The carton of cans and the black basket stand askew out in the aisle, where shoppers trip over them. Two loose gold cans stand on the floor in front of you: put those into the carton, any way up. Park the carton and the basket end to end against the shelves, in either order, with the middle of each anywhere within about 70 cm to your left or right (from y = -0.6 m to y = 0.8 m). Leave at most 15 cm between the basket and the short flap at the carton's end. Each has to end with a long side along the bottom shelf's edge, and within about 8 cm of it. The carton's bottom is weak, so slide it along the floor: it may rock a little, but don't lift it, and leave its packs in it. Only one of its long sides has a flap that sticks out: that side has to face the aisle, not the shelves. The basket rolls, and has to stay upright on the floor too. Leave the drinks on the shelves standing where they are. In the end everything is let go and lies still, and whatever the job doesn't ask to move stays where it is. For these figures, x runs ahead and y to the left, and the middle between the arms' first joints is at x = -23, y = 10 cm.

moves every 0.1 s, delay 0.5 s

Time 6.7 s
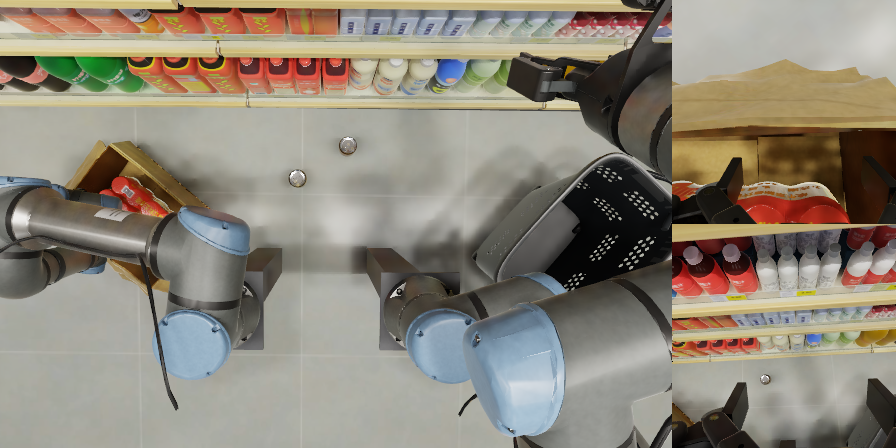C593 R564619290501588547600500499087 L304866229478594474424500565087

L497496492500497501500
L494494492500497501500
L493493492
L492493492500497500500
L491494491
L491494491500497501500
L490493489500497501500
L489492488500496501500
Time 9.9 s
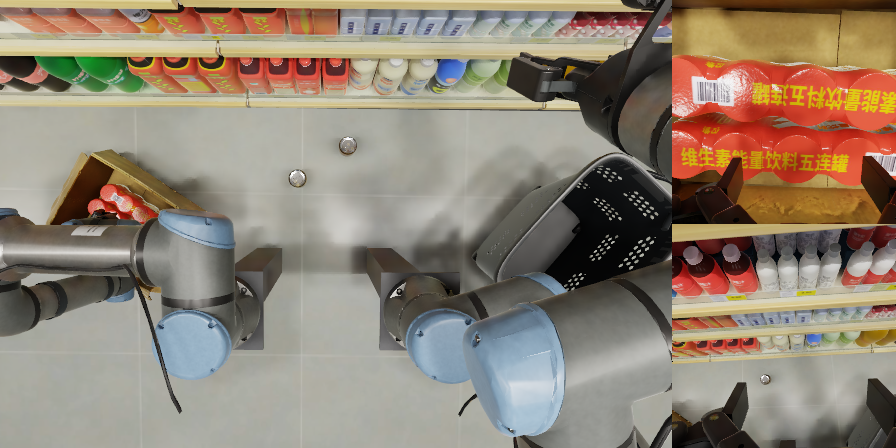C593 R564619290501588547600500499087 L341866231504600507414500551087

L515499506
L507499503
hold
hold
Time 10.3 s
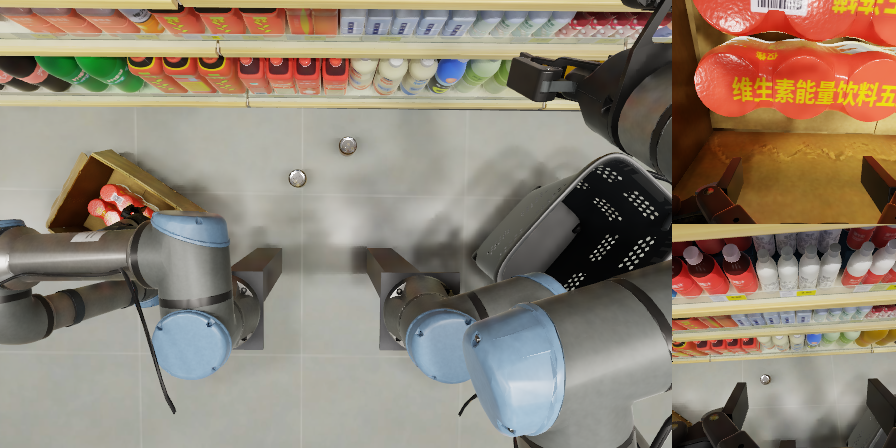C593 R564619290501588547600500499087 L366869237513597522414500551087

L505500502
L509500504500501501500
L513500505
L513500506
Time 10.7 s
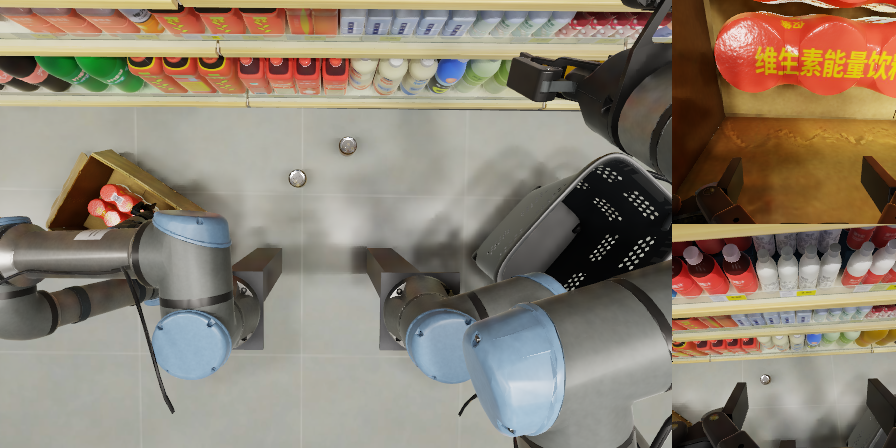C593 R564619290501588547600500499087 L370869239513597522414500551087

L510500508
L507499511
L503499513500498500500
L502498514
L501498516500496499500
L501498516500497499500
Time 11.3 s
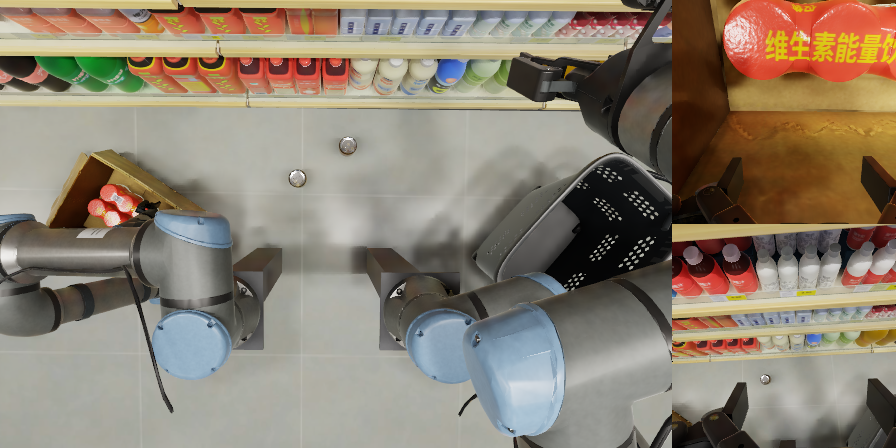C593 R564619290501588547600500499087 L374869241513597522414499552087

L499498516500496500500
L498497516501497501500
L497497516501496501500
L498497516501496500500
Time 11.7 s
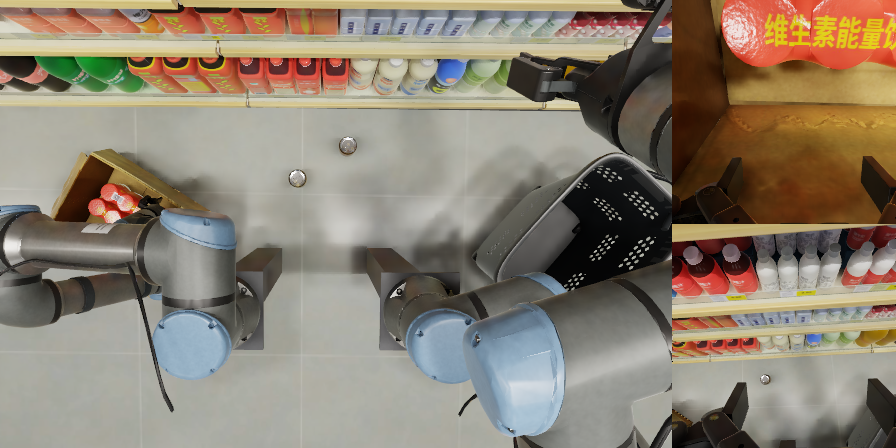C593 R564619290501588547600500499087 L375868245512597522413500550087

L497498517500496500500
L497497517500497500500
L496497517500497500500
L497497516500497500500
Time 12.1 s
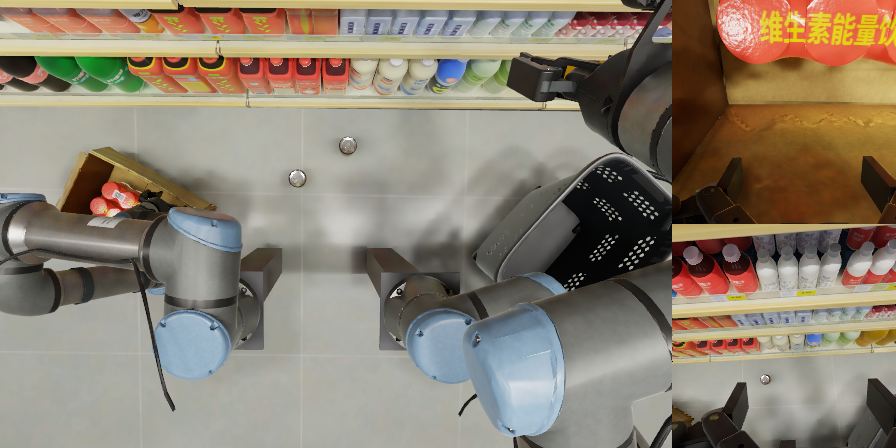C593 R564619290501588547600500499087 L376868250512597523411500546087

L496497516500496500500
L496497516500497501500
L496497516501497501500
L496497517501497501500
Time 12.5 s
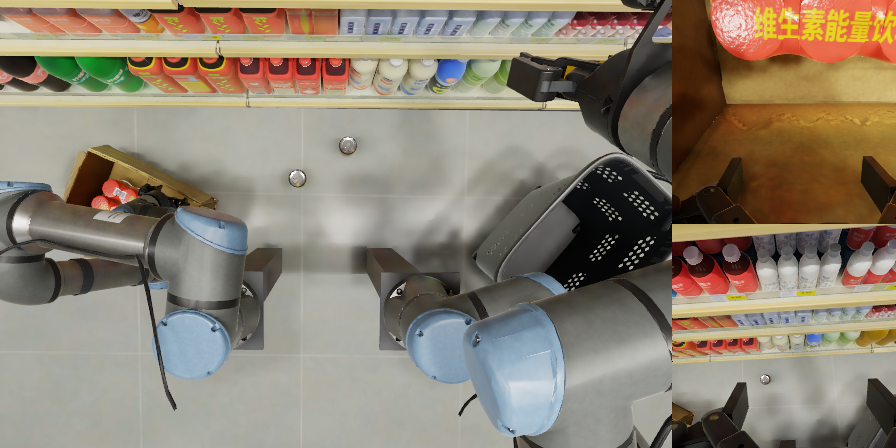C593 R564619290501588547600500499087 L376867256511597523409500541087

L495497517501496500500
L495496517500496500500
L495497516500497500500
L495496517500497501500
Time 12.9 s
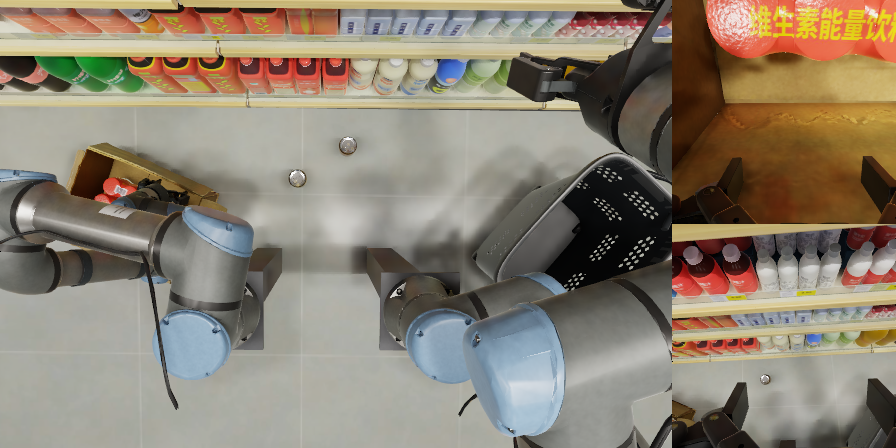C593 R564619290501588547600500499087 L375867261510597523407500538087

L495497517501497500500
L495496517501497500500
L494497517501497500500
L494496517500497501500
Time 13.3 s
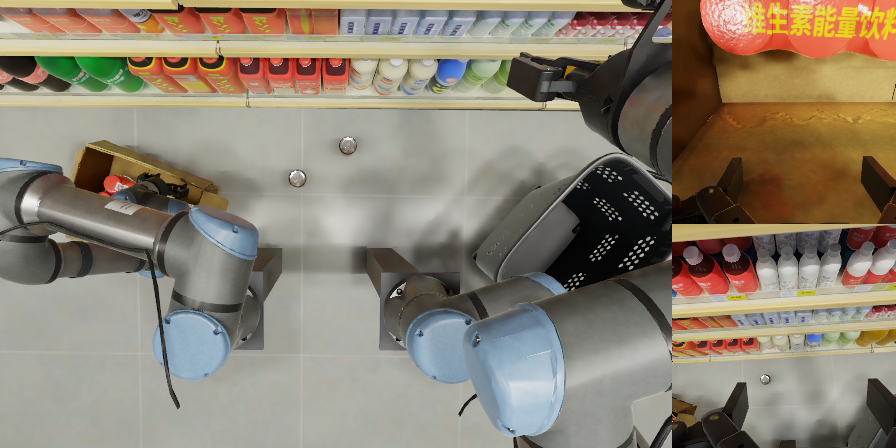C593 R564619290501588547600500499087 L375866266509597524406501533087

L493496517500496501500
L493496517500496501500
L493496517501496501500
L494496517501497500500
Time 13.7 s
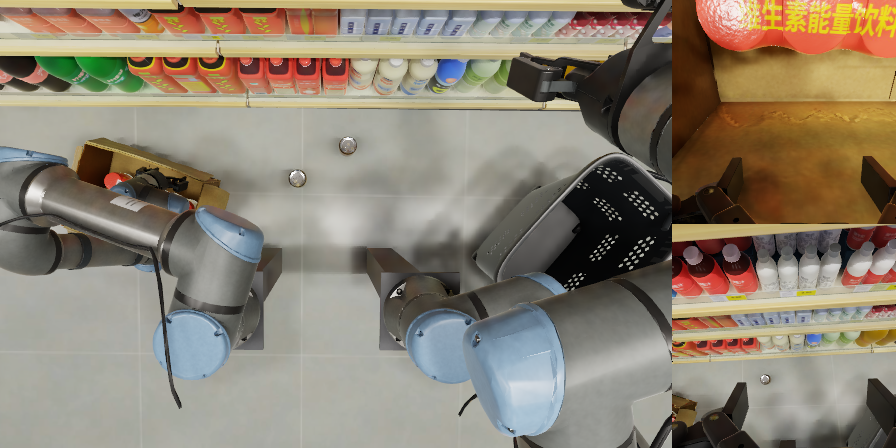C593 R564619290501588547600500499087 L374866270508597524405501530087

L493496517501497500500
L493497517501497500500
L492496517501497501500
L493496517500497501500
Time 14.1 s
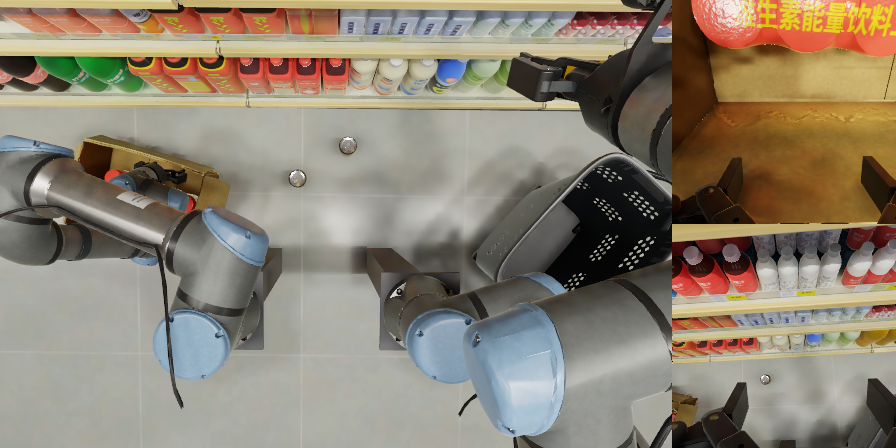C593 R564619290501588547600500499087 L373865276507597524403500525087

L492496517500497501500
L492496517500497500500
L492496517501497500500
L492495518501497500500
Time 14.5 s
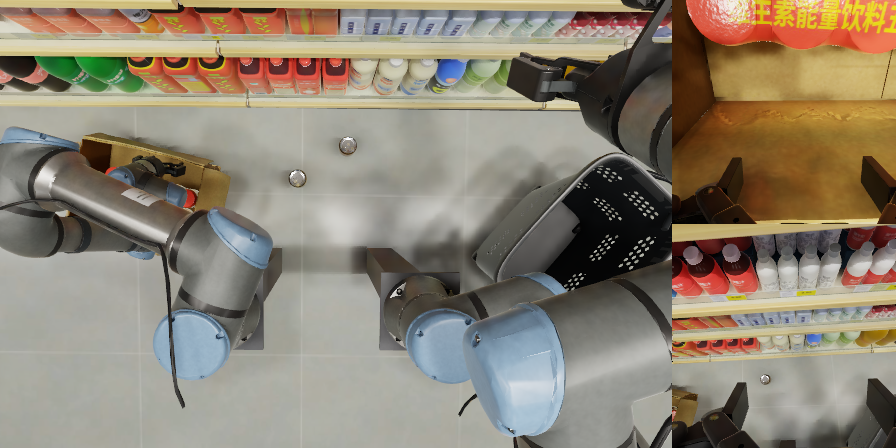C593 R564619290501588547600500499087 L372864281506597525402500521087

L492496518501497501500
L491495517501497501500
L491495517501497501500
L491495517500497501500
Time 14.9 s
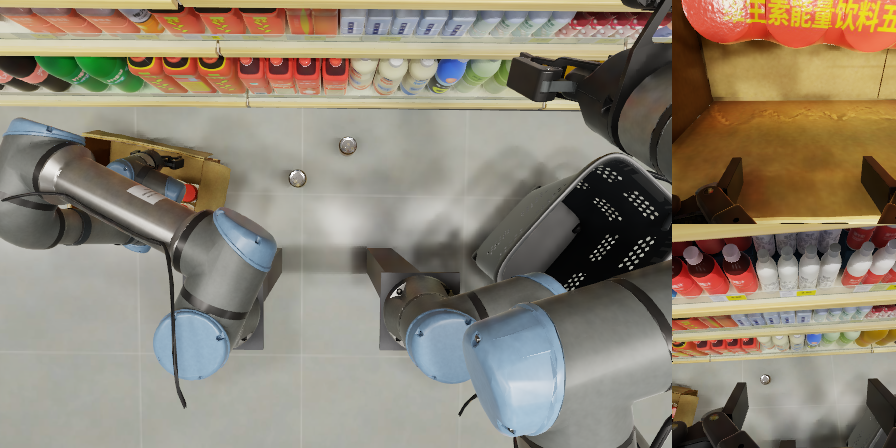C593 R564619290501588547600500499087 L370864286505597525401501517087

L491496517500497501500
L491496517500497501500
L490495517501496500500
L490495517501496500500
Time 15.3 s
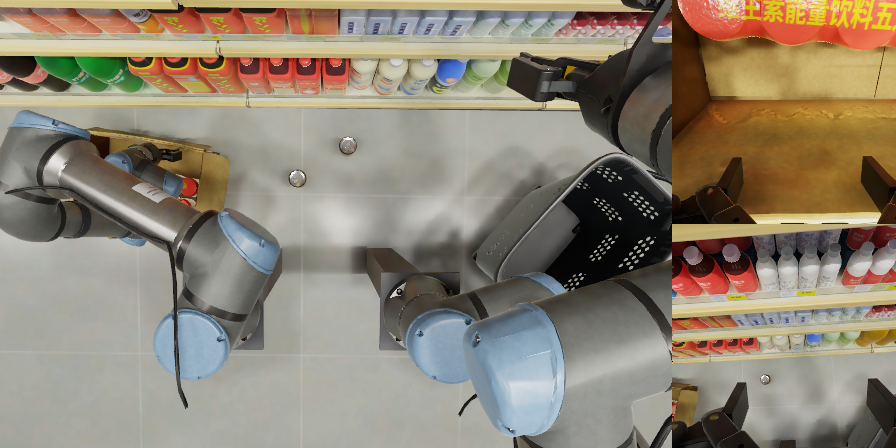C593 R564619290501588547600500499087 L369863291504597525401500513087

L490495517501497500500
L490495517501497501500
L490495517501497501500
L489494517501497501500
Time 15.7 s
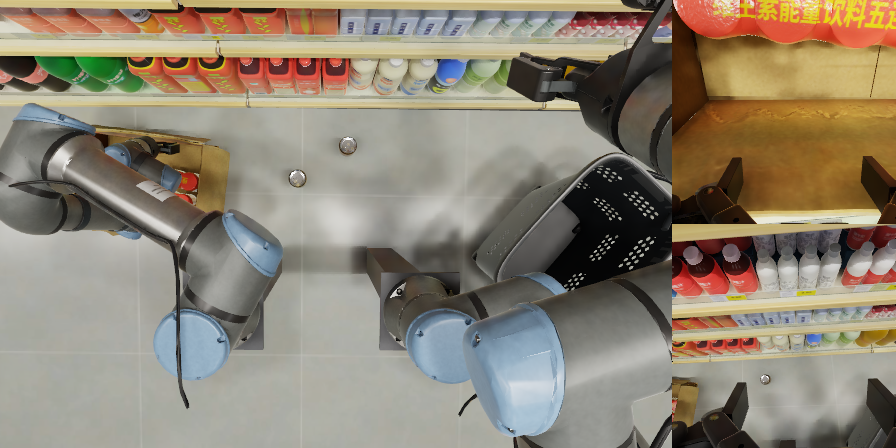C593 R564619290501588547600500499087 L367863296503597525400500509087

L489495517500497501500
L489494517500497501500
L489495518501497501500
L489494517501497500500
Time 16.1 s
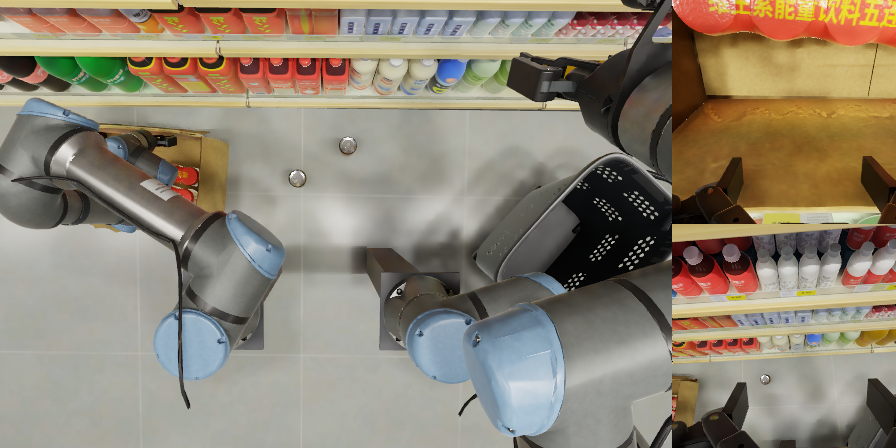C593 R564619290501588547600500499087 L365862300502597525400501505087

L490495516
L492495514500498501500
L493496510
L494496507
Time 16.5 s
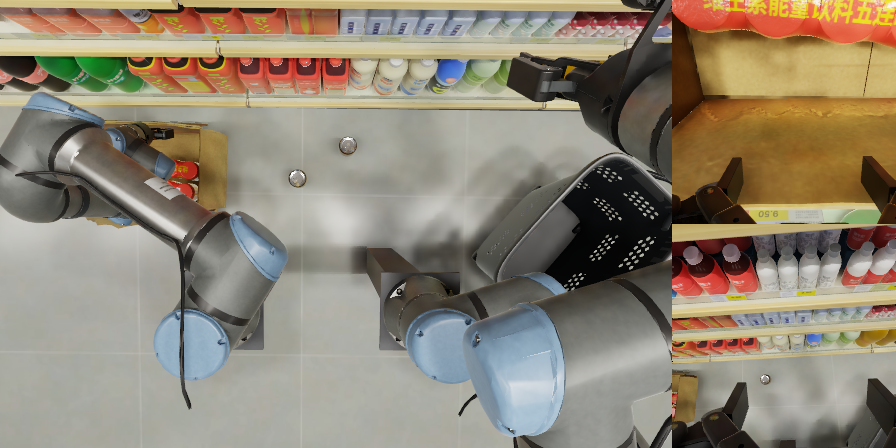C593 R564619290501588547600500499087 L362861306500597525400500500087

L496496504
L496496504
L496496504
L496496504
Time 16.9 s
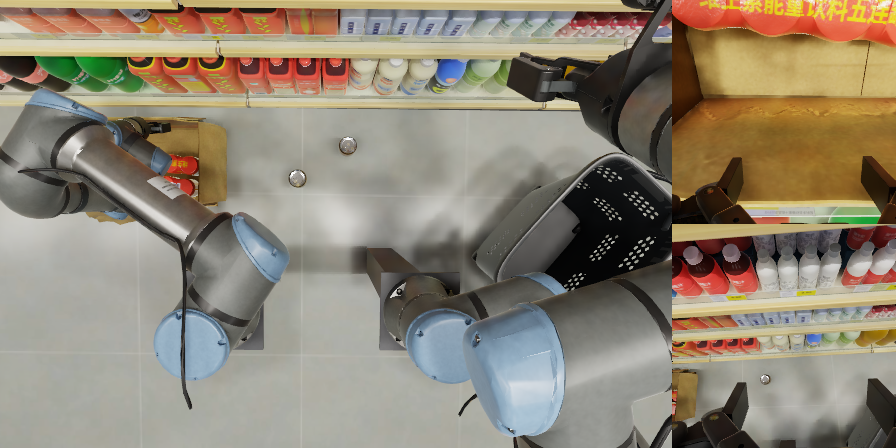C593 R564619290501588547600500499087 L361861309500597525400501498087

L496496504
L496496504
L496496504
L496496504
L496496504
L496496504
L496496504
L497488496
L498480489
L504459487
L509446490
L521434491501500500500
L529435489501499500500
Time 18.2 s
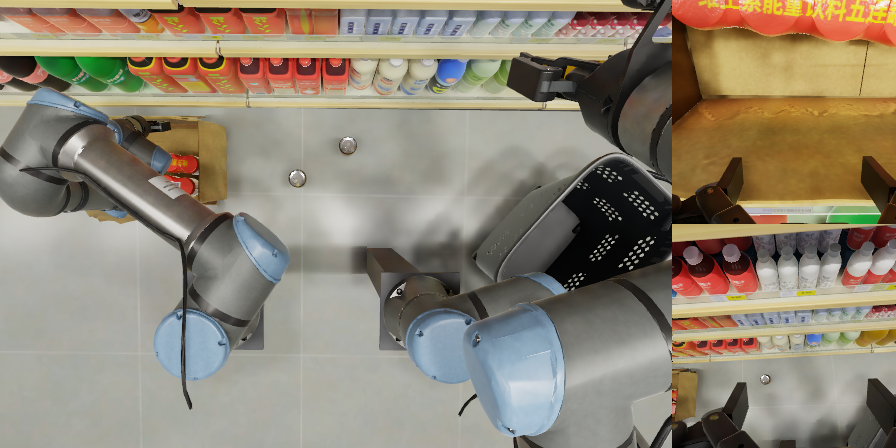C593 R564619290501588547600500499087 L361860310500597525400500497087

L546448485500498500500
L556460485499497501500
L567478483499496500500
L569486484499496500500
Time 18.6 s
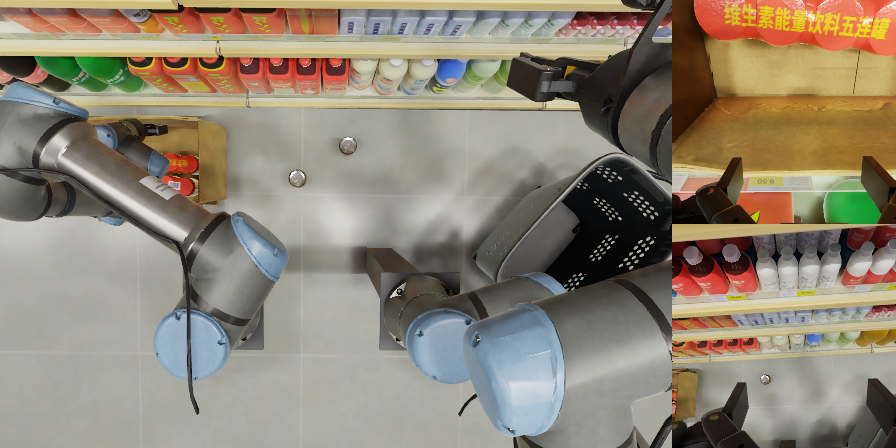C593 R564619290501588547600500499087 L364844305499597525400500497087

L571494484499496500500
L573497483499496500500
L574497482499496500500
L573497482499496500500
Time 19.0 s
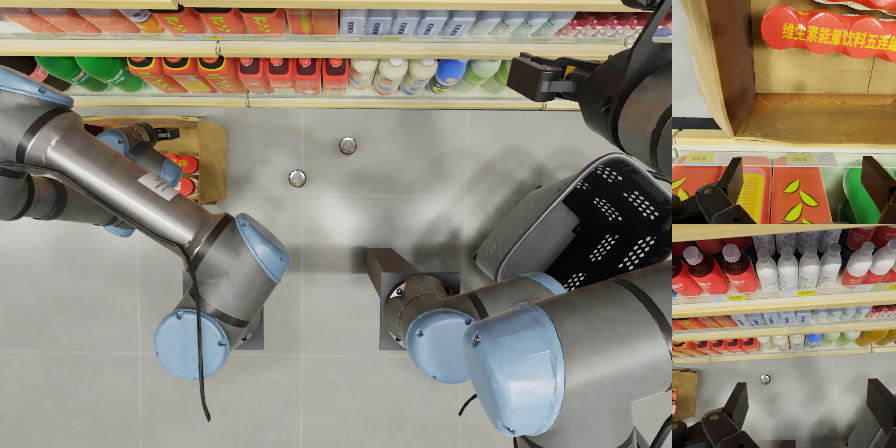C593 R564619290501588547600500499087 L381829299499597525400500495087

L574497482499496500500
L573497482499496500500
L573500481499496500500
L572503481499496500500
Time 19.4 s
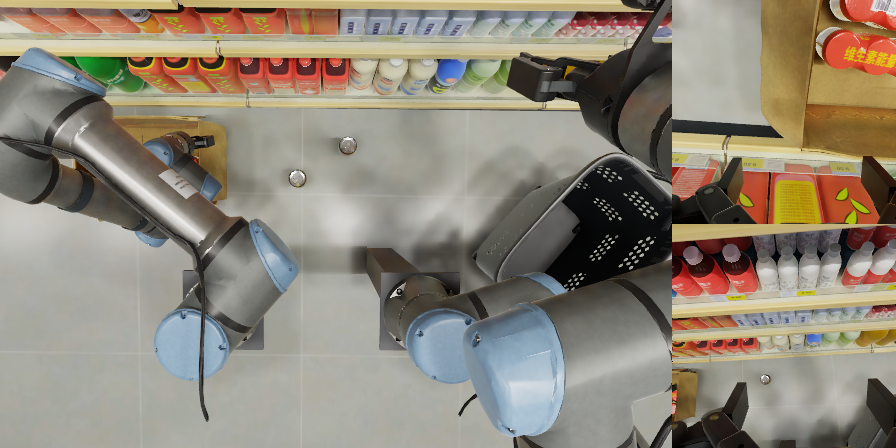C593 R564619290501588547600500499087 L409826291497597524401500489087

L569512481499496500500
L566519481499496500500
L558532482499497500500
L553539482
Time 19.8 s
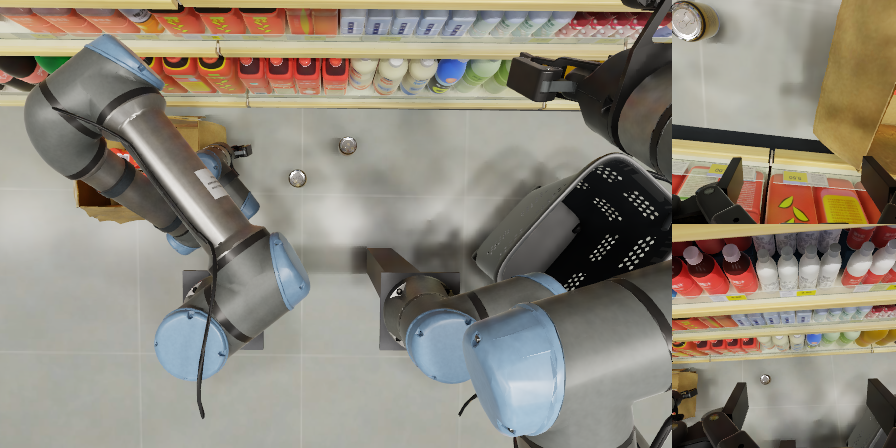C593 R564619290501588547600500499087 L436825284496597522401500484087

L541549483500498500500
L534554483
L523559486
L518560487
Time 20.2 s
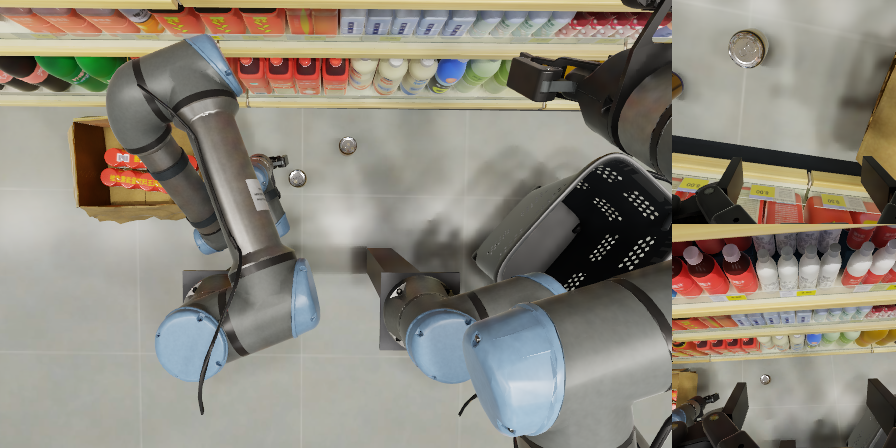C593 R564619290501588547600500499087 L457830278495598521402500480087

L511559489
L508558490
L504545492
L503533494
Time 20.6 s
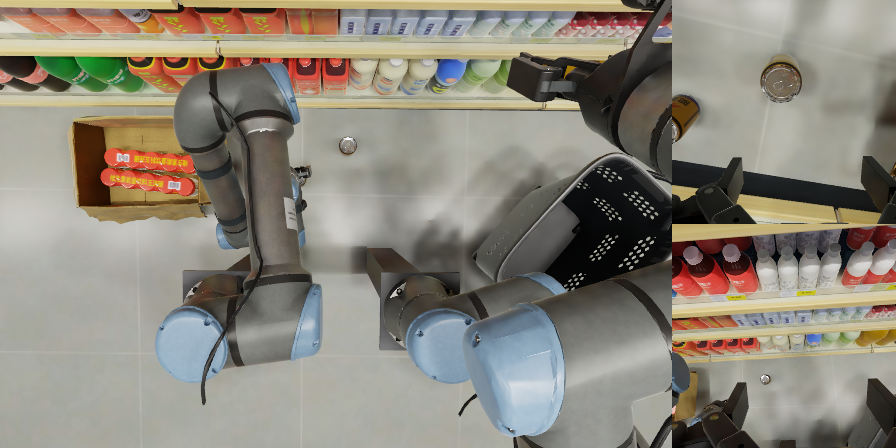C593 R564619290501588547600500499087 L472850271495598521403500477087

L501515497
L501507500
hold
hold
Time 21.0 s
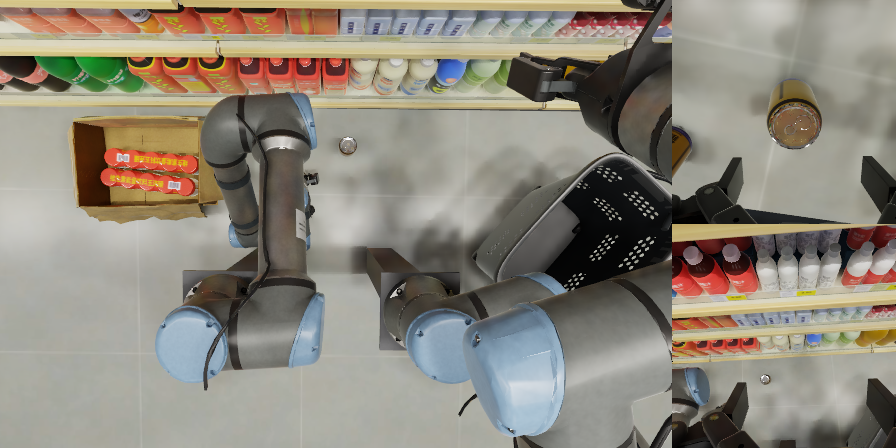C593 R564619290501588547600500499087 L476871267495598521403500477087

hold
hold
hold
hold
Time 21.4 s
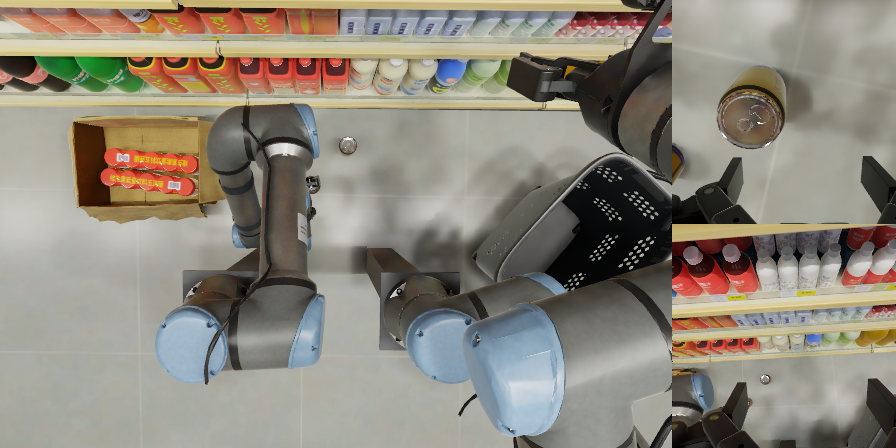C593 R564619290501588547600500499087 L476875266495598521403500477087

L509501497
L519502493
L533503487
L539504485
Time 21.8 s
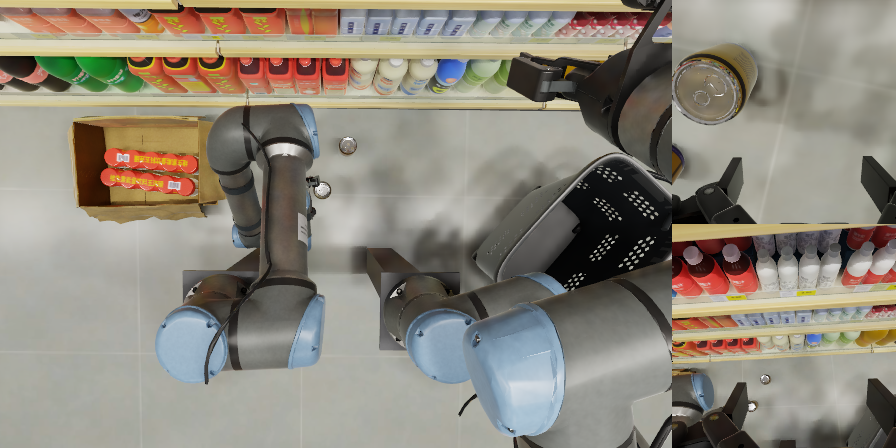C593 R564619290501588547600500499087 L476875266495598521403500477087

L544504484
L543504485
L531510491
L518517498
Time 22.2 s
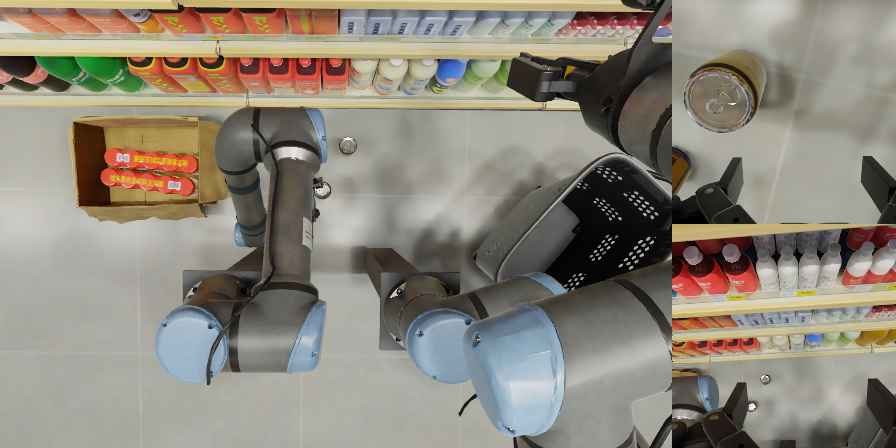C593 R564619290501588547600500499087 L482875264495598520403500477087

L504523504
L500525502
L498523503
L499521502
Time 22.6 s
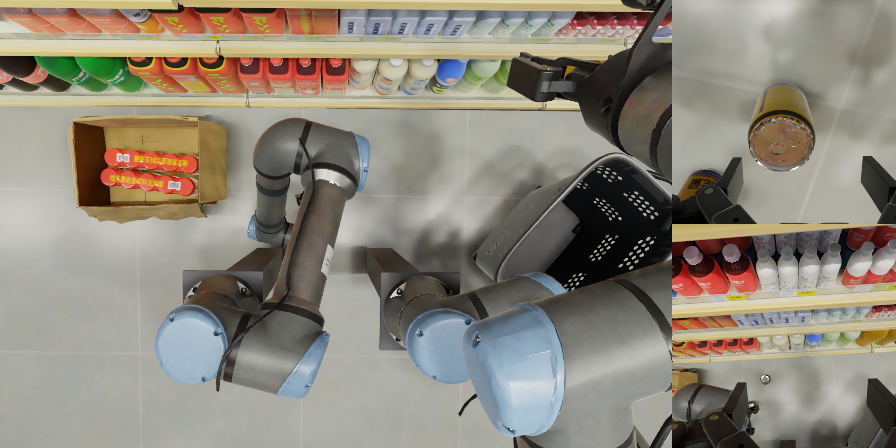C593 R564619290501588547600500499087 L496877257495598520403500477087

L499512501
L499505499
hold
hold
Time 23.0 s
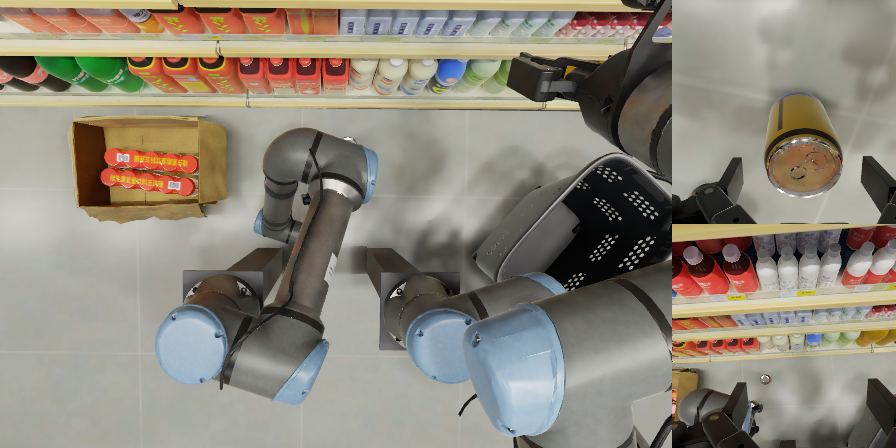C593 R564619290501588547600500499087 L498886259495598521403500477087

hold
hold
R509508499498499500478 L500500499499500500460
R518516498497498499478 L500500500499500500460
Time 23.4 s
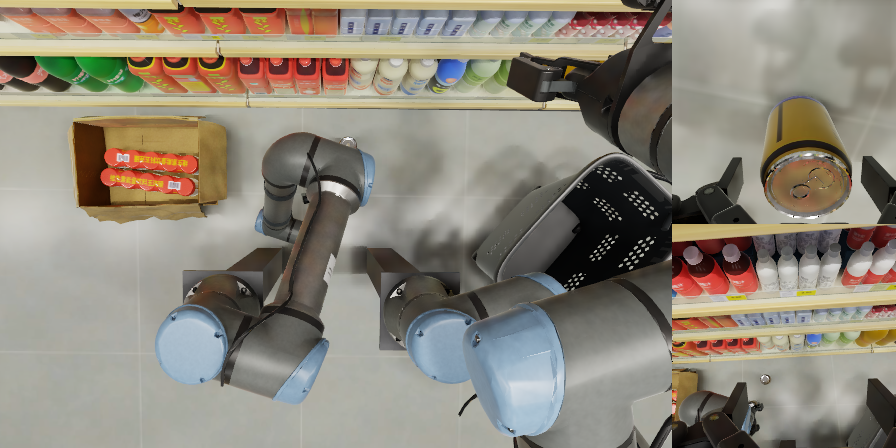C593 R564619290501588547600500499087 L497889260495598521403500477087

R535532496494496499479 L500500500499500500460
R544541495493494498495 L500499502500500500460
R555550494491493498500 L497488502500500500460
R556551494490493498500 L494476502500500500460
R558552493490493498500 L489455503500500500460
R557552493490492498500 L487442504
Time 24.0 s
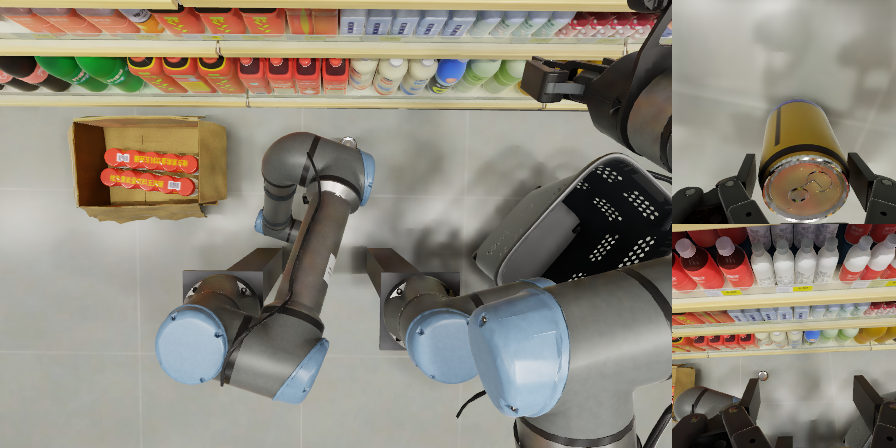C593 R570624289500590544600499501066 L497889259495598520403499477063

R558552492491492498500 L483429505
R558552492491492498500 L483426506
R559551492492492498500 L480425506
R559551492492492498500 L478426507
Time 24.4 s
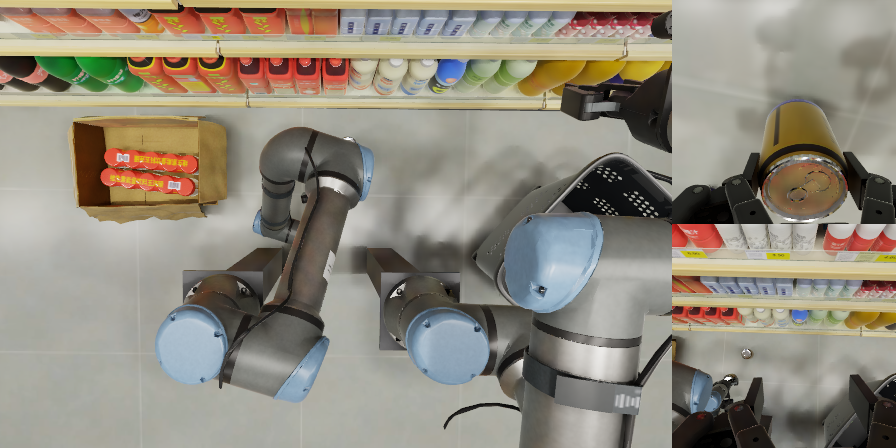C593 R590642286499595533599498510066 L495881260495598520403499477063

R559551491492492499500 L472428510
R559549491493492499500 L468430512
R560549491494491498500 L459437517500502499490
R561548491494491498500 L453444520
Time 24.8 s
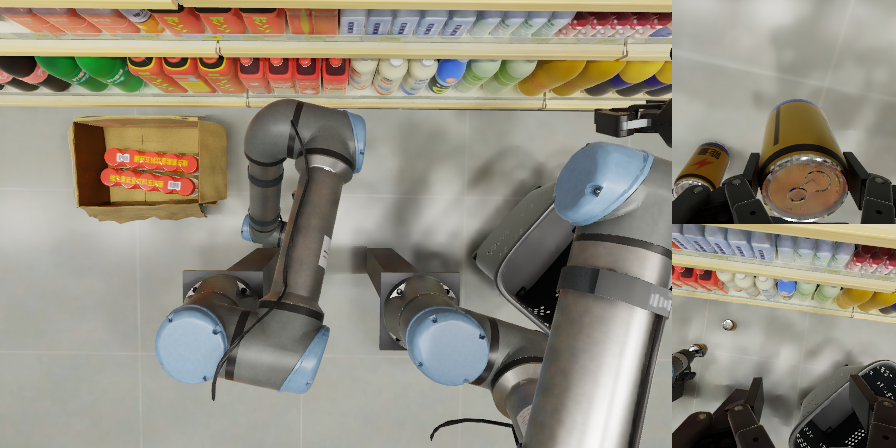C593 R611660283499598522598497520066 L489855261495598520403499477063

R561548491494491498500 L441462527500503500490
R561548491495491499500 L436477530500503500490
R561548490496490499500 L429493529500504500490
R562547489496490499500 L428499526500504499490
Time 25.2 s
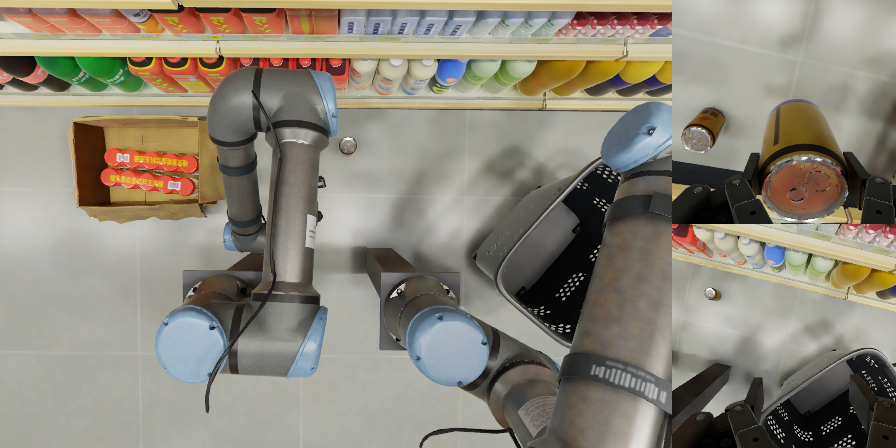C593 R632678279498599513595498531066 L478830265495598520403499478063

R562546489496490498500 L425504522500504500490
R561547488497490499500 L424504521500503500490
R562547488498490499500 L424505517500503500490
R562546488498489499500 L424505516
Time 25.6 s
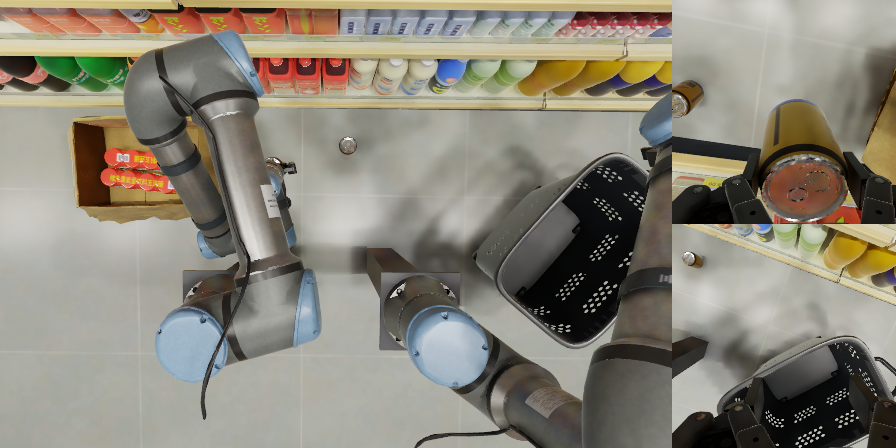C593 R651694276499600506591499540066 L459820275496598520402500481063

R563545487498489499500 L423506515500503500490
R563545487499489500500 L422506514
R561546487500490500500 L422507513500503500490
R559548488500489500500 L423507511
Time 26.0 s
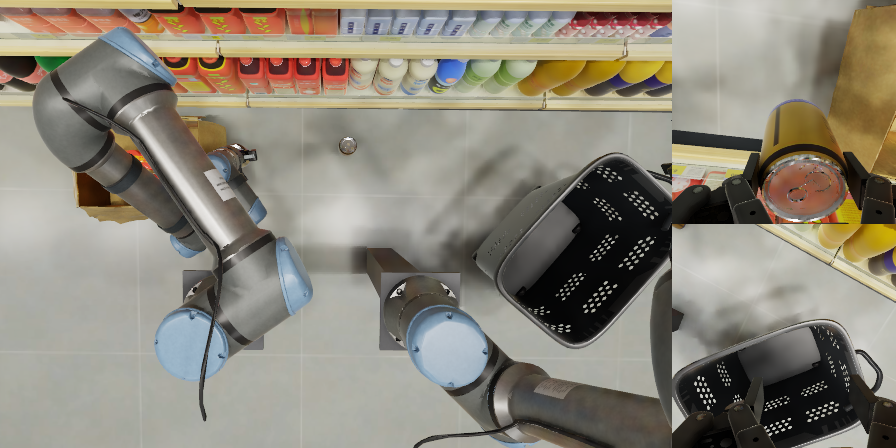C593 R673711271499600502586499552066 L433821283497598520401500486063

R551552489500490500500 L423507511501503500490
R547554490500492500500 L423506510
R536557493500494500500 L422506510500502500490
R532559495500495500500 L422506510500502500490
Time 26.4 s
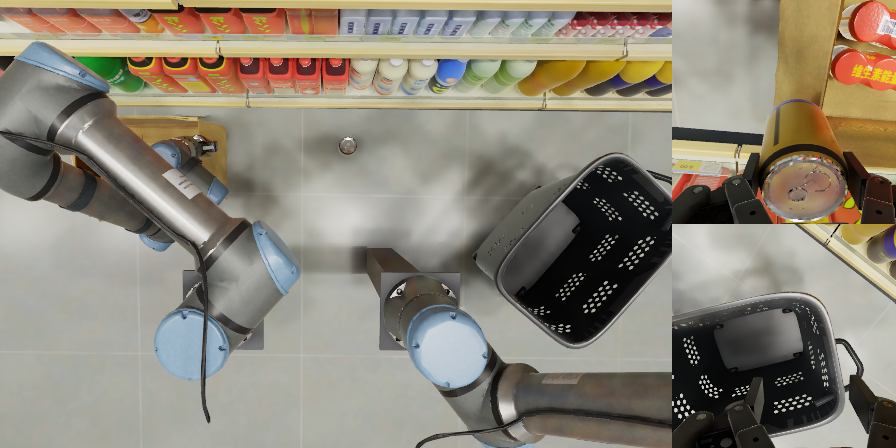C593 R698729266500600500577500564066 L402824290498598520401500489063

R522561497500496500500 L422507510
R519560498 L422507510500502500490
R511558500500498500500 L427506510500502500490
R508556501 L432506509
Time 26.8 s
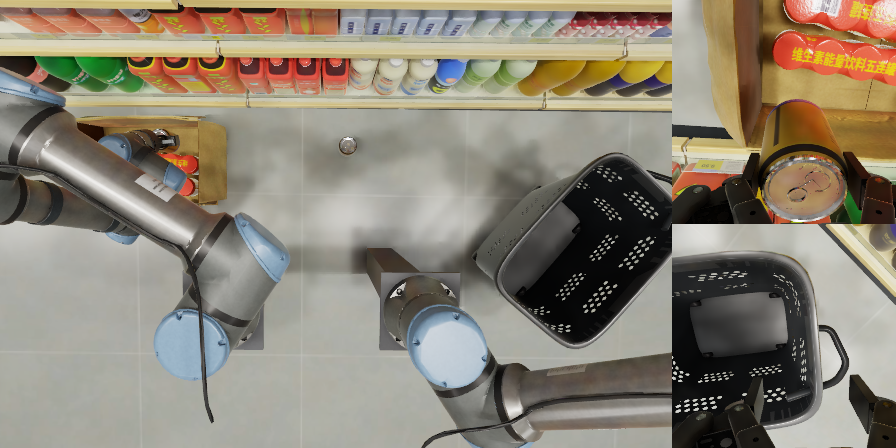C593 R715748262500600500569500572066 L374826294499598520400501492063

R503545501 L451506505500502500490
R503535501 L465506504
R501518500 L486504501
R501508500 L494503500
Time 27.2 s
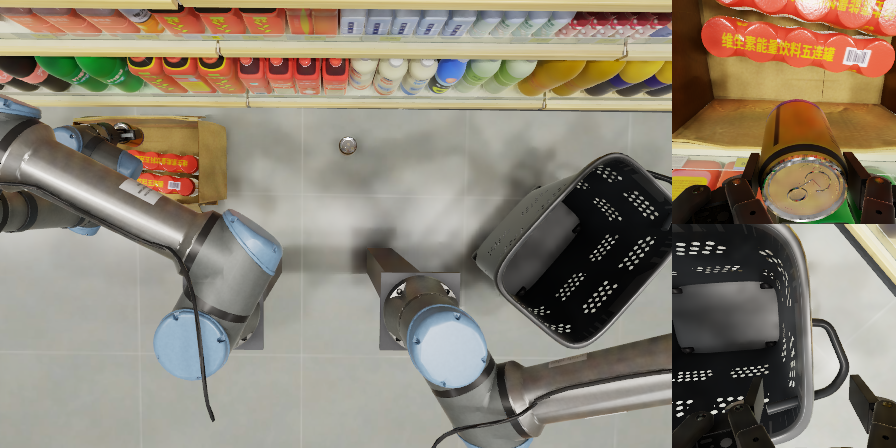C593 R722769261500600500566500575066 L346828299499598520400500494063

L502502498
L501501499
L502501499
hold
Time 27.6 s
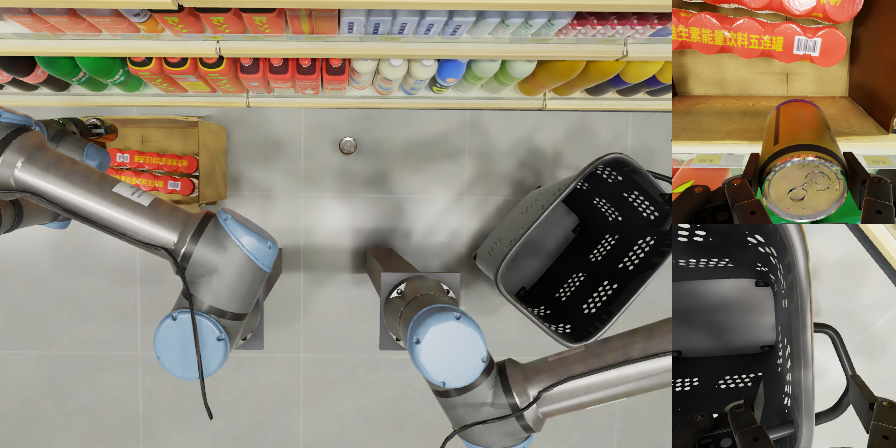C593 R723783262500600500566500575066 L331830301499598520400500496063

hold
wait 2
R494502507 L500511500
R488504513500499500500 L501522499
R481508520 L500539499
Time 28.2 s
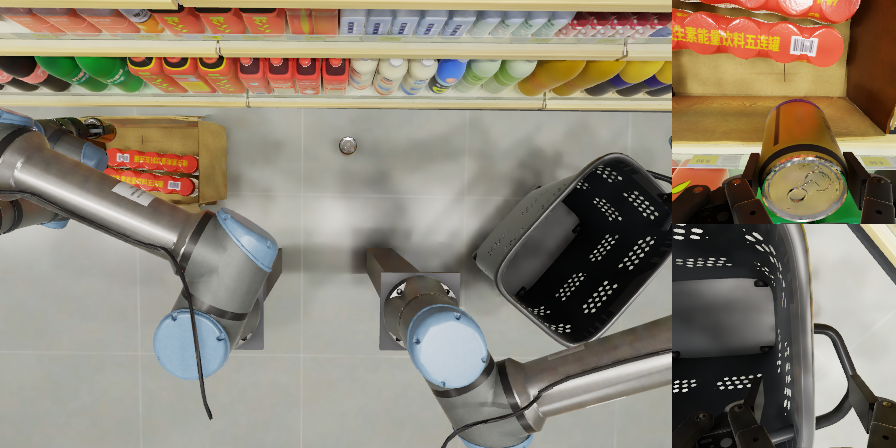C593 R723783262500600500566500575066 L331830301499598520400500496063

R479510522500498500500 L501547499
R485516517 L500550501
R491523509 L500547503
R497526502 L499543504
R499525502 L500542503
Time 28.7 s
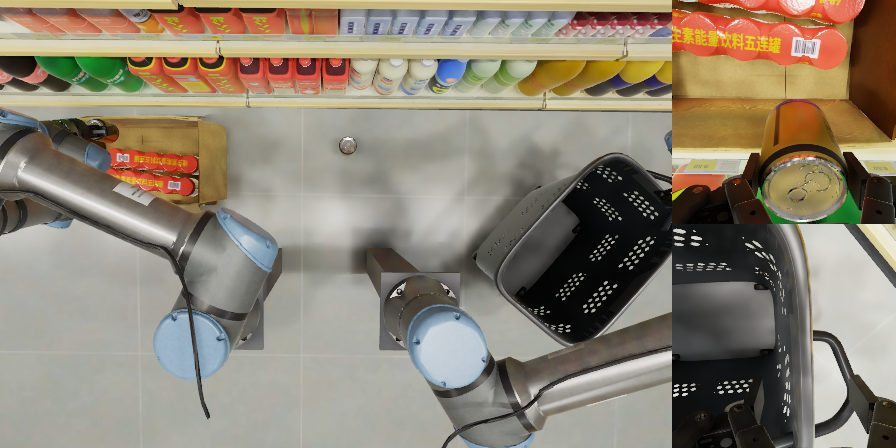C593 R721784264500600500565500576066 L332835300500598520400500496063

R500522501 L500539502
R500520501 L500537501
R499512501 L501536501
R499506501 L500536500
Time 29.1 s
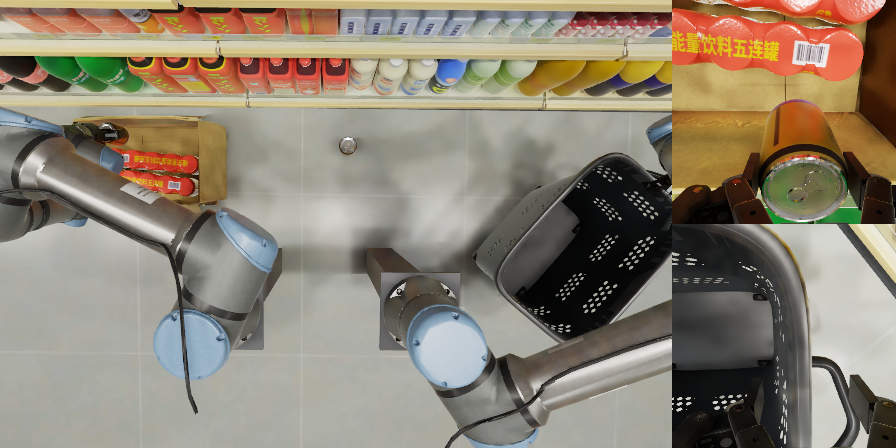C593 R716791269500600500564500576066 L332854301499598520400500496063

L500536500
L500537500
L500532500
L500527500
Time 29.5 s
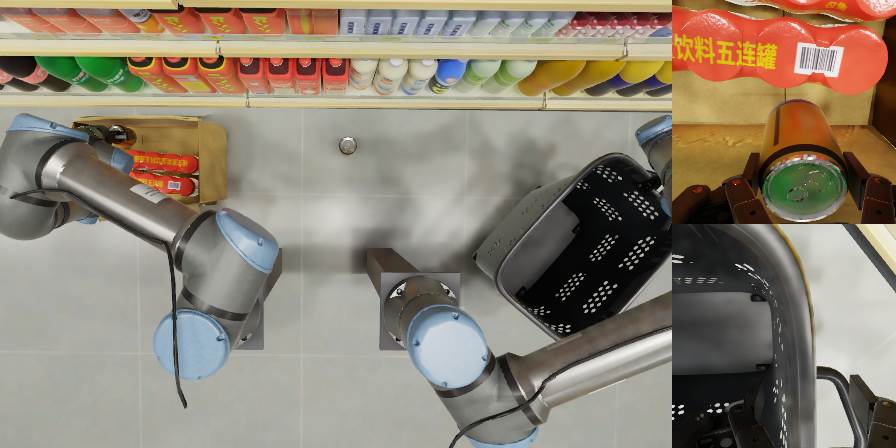C593 R716797269500600500564500576066 L332866301499598520400500496063

L500514500
L500506500
hold
hold
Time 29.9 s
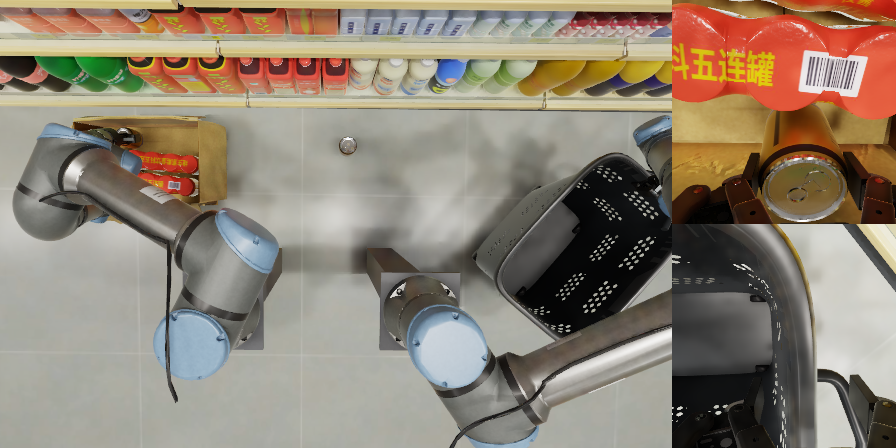C593 R716798270500600500564500576066 L332880301499598520400500496063

R500500500500499500460 L499499501500499500524
R500500500500499500460 L499499501500499500524
R500500500500500500460 L499499500500499500524
R501499500500500500460 L499499500500500500518
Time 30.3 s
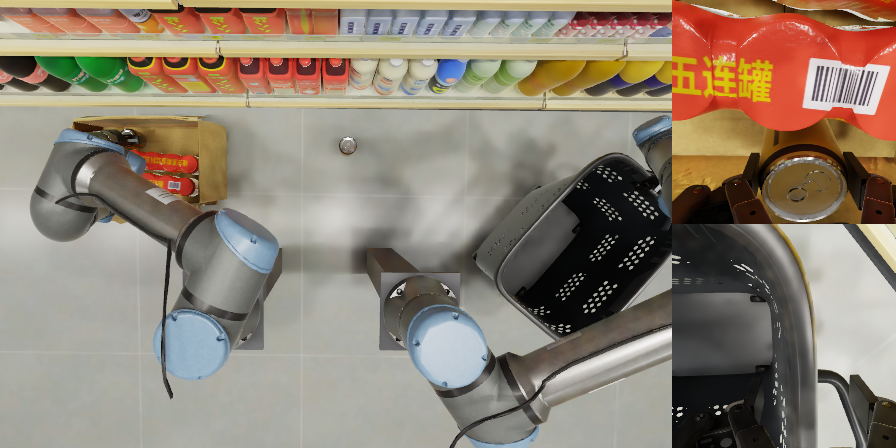C593 R716798270500600500564500576066 L332885301500598520400500496063

R501499500500500500466 L499487500500500500505
R500499499500500500475 L499475499
R500498499500500500477 L498455498
R500496500500500500477 L498444497
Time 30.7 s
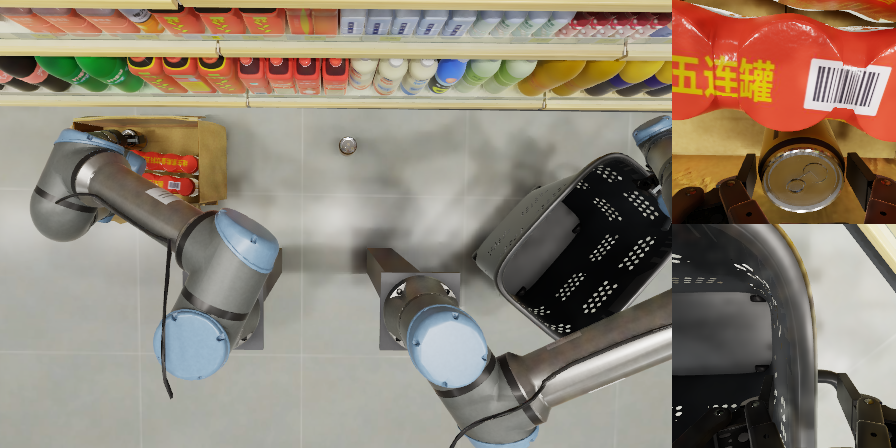C593 R716798270500600500564500577034 L332885301499598520400500495082

R500495500500500500476 L498430497
R501494500 L498424497
R502495501 L499421497
R502496502500502500490 L501422496
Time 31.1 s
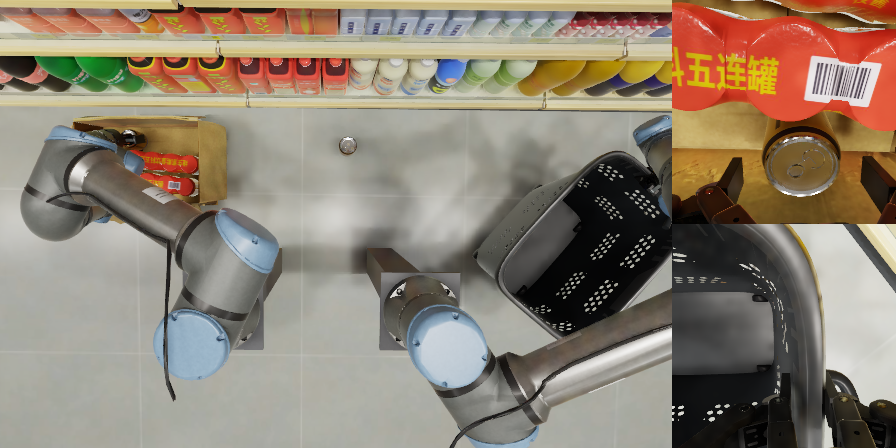C593 R716798270500600500564500577024 L333878301500598520400501495087

R502497503 L512425496
R502497504500504500490 L523428495
R502497506501504499490 L544442495
R501498505500505499490 L556455496
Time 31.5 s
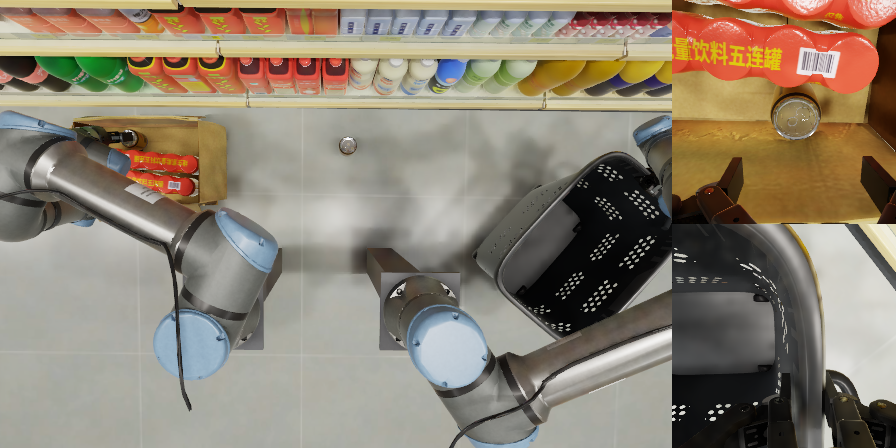C593 R715797269500600500564500577024 L333855299500598520400501495087

R500498506500505499490 L570475496
R499499506500506500490 L573486497
R499498508501508500490 L576496497
R499498509501508500490 L576498497500501500500
